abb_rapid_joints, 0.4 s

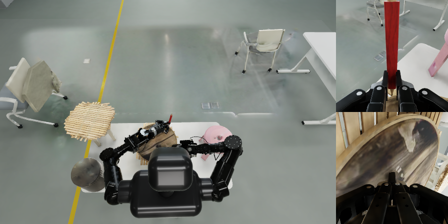R joints 81 -33 -10 116 -28 -8 -22, 292 14 286, 24 68 -69, -10 73 68, 0. L joints -55 14 -30 -79 -63 25 -4, 490 -29 313, 60 -68 -42, -75 -66 -1, 13. Camera -95 5 1431, 52 -3 -85, -2 -100 2
T_ROB_R: MoveAbsJ [80.8,-33.3,-10.3,115.8,-28.1,-8.5,-22.5], vmax, fine, tool0;
T_ROB_R: g_MoveTo 0.0;
T_ROB_L: MoveAbsJ [-55.4,14.2,-29.5,-79.3,-63.4,25.0,-4.1], vmax, fine, tool0;
T_ROB_L: g_MoveTo 13.2;

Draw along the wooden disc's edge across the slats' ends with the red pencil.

T_ROB_R: MoveAbsJ [80.7,-33.3,-10.8,115.8,-28.0,-8.5,-23.0], vmax, fine, tool0;
T_ROB_L: MoveAbsJ [-55.5,18.5,-29.8,-78.9,-68.0,24.2,-5.9], vmax, fine, tool0;
T_ROB_L: g_MoveTo 0.0;
